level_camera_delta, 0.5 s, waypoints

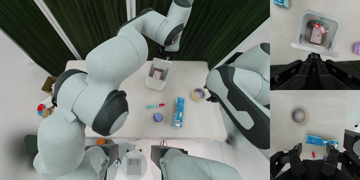R 383 594 232, 0 100 0, -3 0 -100, 60. L 177 620 477, -1 100 0, -100 -1 6, 1. Camera 873, 0 92 39, 100 0 0

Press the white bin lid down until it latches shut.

R500500500500500500501 L484518451500500500499
